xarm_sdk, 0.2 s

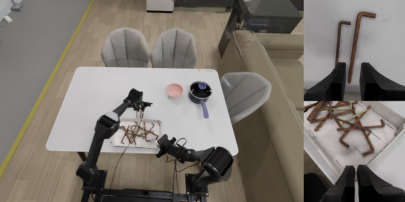R 203 -80 54, 48 50 -72, 72 -69 0, 2. L 454 60 45, 14 -6 -99, 7 -99 7, 19. Camera -140 -42 1045, 56 2 -83, 4 -100 0
right.set_servo_cartesian([202.8, -79.7, 53.5, 179.9, -43.7, 46.4])
right.set_gripper_position(19)
left.set_servo_cartesian([454.0, 60.4, 45.3, 175.7, -7.5, 4.5])
left.set_gripper_position(206)

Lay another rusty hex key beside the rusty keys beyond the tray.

right.set_servo_cartesian([202.8, -79.8, 53.6, 179.9, -43.7, 46.4])
right.set_gripper_position(27)
left.set_servo_cartesian([414.9, 60.5, 68.8, 174.4, -3.8, 15.2])
left.set_gripper_position(211)
